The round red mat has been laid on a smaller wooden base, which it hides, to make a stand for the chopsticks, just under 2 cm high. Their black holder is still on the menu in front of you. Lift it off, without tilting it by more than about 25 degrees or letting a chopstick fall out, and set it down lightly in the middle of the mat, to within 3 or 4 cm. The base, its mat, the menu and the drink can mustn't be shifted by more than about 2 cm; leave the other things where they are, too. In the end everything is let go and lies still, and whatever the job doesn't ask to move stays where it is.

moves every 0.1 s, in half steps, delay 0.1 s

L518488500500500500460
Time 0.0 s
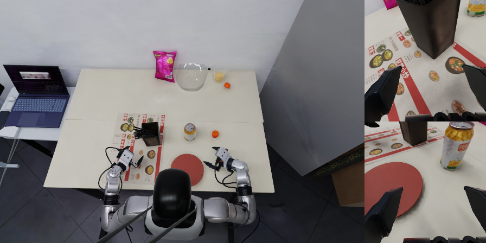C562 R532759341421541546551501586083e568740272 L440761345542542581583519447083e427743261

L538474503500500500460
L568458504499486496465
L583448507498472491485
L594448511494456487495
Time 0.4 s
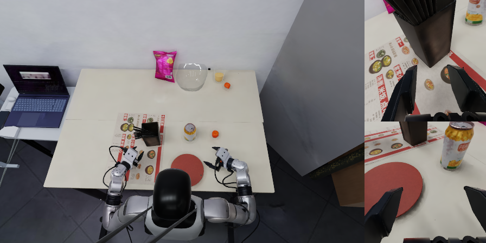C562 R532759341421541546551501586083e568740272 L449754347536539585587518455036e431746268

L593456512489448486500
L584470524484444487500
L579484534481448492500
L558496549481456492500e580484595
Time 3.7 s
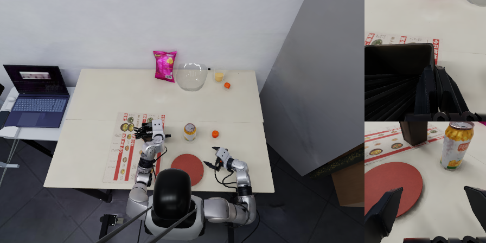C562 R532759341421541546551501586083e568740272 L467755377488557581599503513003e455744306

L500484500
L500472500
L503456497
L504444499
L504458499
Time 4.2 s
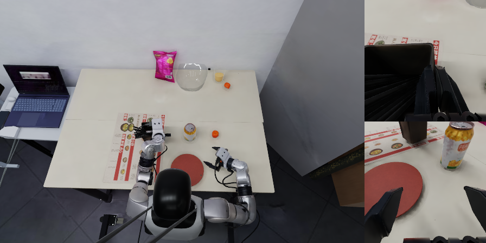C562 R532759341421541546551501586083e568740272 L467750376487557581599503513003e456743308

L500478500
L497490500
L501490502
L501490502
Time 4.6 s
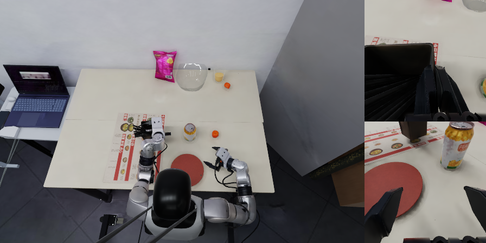C562 R532759341421541546551501586083e568740272 L467748376488557581599503513003e457742309

L501490502
L501490502
L501492502
L500496500
hold
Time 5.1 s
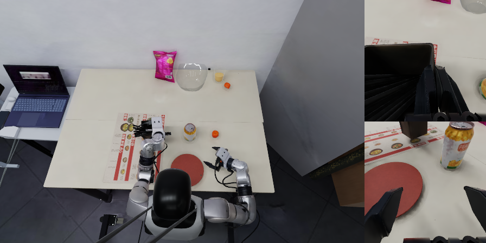C562 R532759341421541546551501586083e568740272 L467747376488557582599503513003e457742309

hold
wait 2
L508500491498510501499
L517500483498518501499
L532498469500532500499
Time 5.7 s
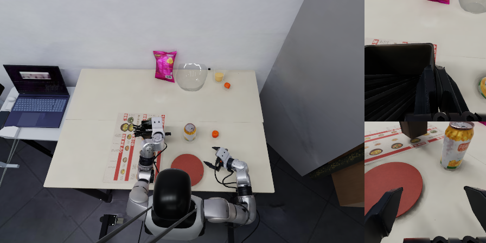C562 R532759341421541546551501586083e568740272 L469746375491556582600503508003e457742309

L538502458500538500499
L547500447500548500499e465510485
L553498442500554500499e456506487
L559500436497558500499
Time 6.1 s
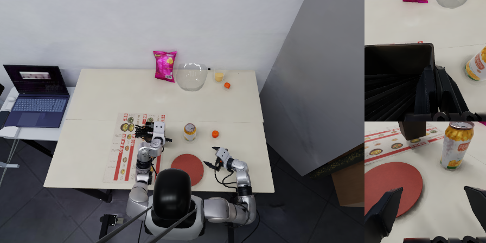C562 R532759341421541546551501586083e568740272 L474745368510555583599505484003e453743307

L569502433495560497499
L559502434496558498499
L552504434497556500499e456492490
L555504432497558500499
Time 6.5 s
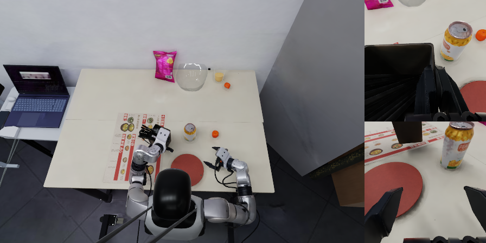C562 R532759341421541546551501586083e568740272 L485744356542556572585505447003e446742305

L557504431496558498499
L554502433495556497499
L545502438497552500499
L545500441499550498499
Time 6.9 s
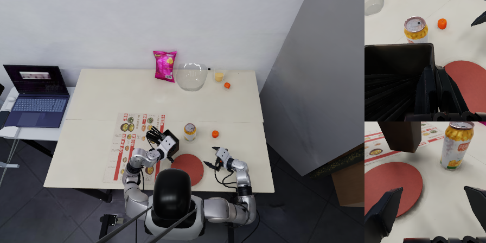C562 R532759341421541546551501586083e568740272 L494744344563557553563504422003e441740305

L546498442500550497499
L544496443499550496499
L544492446499550496499e465462505
L552490440501544494499e480468511
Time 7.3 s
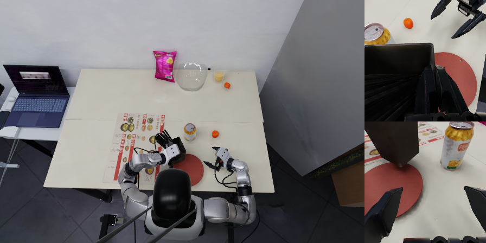C562 R532759341421541546551501586083e568740272 L501745332576559529533504406003e438737306

L558492435499538493499
L562498427495522491499
L554502430497508493498
L533516452e516514500
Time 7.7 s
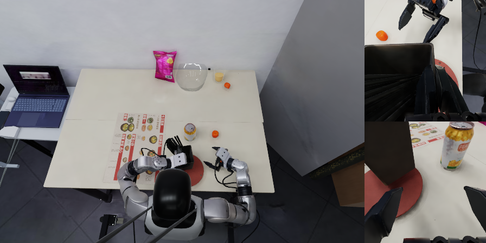C562 R532759341421541546551501586083e568740272 L511744320581556516517505402003e438735308

L514528473e490504490
L506526495496494498499
L513514503497494493499
L506510508498494494499
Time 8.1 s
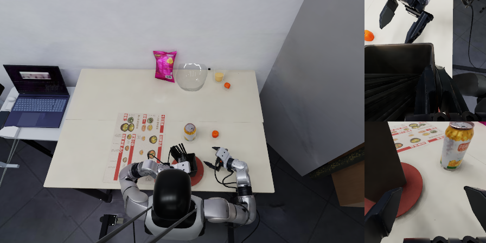C562 R532759341421541546551501586083e568740272 L513750315580559515515504401003e439736307

L505506509498494494499e487500490
L505498509499494493499e488496494
L506496511499494493499
L508494509499494493499
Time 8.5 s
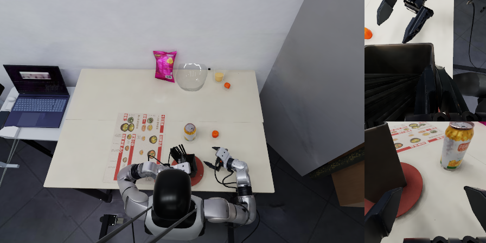C562 R532759341421541546551501586083e568740272 L513751315580558515515504401003e438736306

L506494511498494494499
L505494509498496494499
L502496509498496494499
L501496507
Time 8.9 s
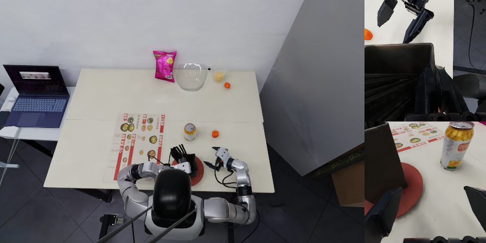C562 R532759341421541546551501586083e568740272 L513751315581557515516503401003e438737306

L501496507
L500498503
hold
hold
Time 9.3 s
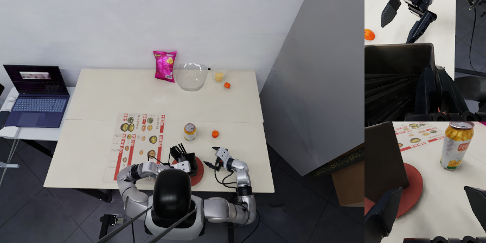C562 R532759341421541546551501586083e568740272 L513750316581556516518503402003e438737306

hold
hold
hold
L502504499
L500506500
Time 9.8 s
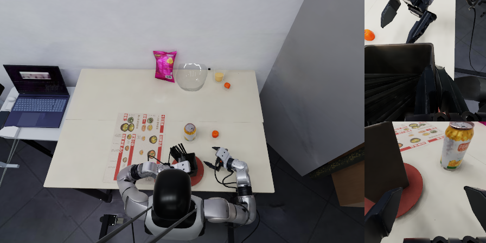C562 R532759341421541546551501586083e568740272 L513750316581556516518503402003e437737305

L500508500
L500506497
L500504497498500501529
L500504497498500501529
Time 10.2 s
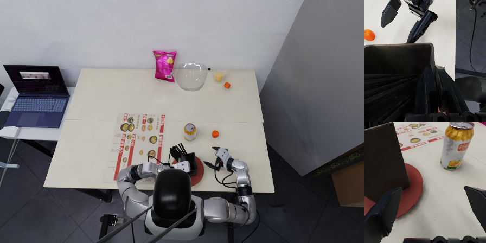C562 R532759341421541546551501586083e568740272 L514750317582554517518503402011e437737305

L498508494498502504519
L498510494
L498510494
L498508494
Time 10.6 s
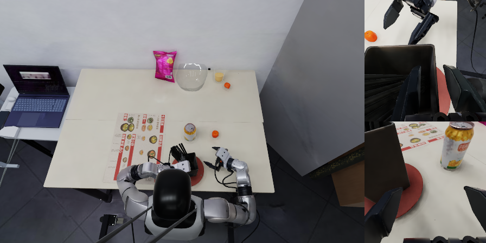C562 R532759341421541546551501586083e568740272 L513751317582555517518504402030e437737305

L497504497
L492486496499500498505
L484468493499498493505
L470440488499496486500
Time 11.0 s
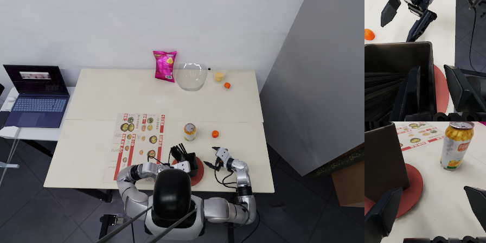C562 R532759341421541546551501586083e568740272 L512749316582555517518503402034e435736304

L462424485498496481500
L462422482496498480500
L466426481498498478500
L480452485497500484500
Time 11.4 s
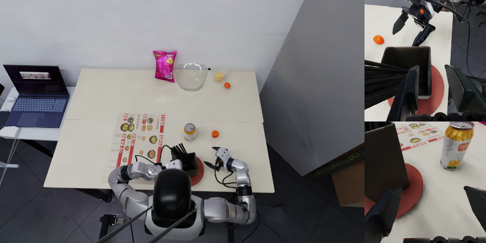C562 R532759341421541546551501586083e568740272 L505737314586547519521501402034e429731302

L492474493498500491500e480484485
L500490500e491490495
hold
hold
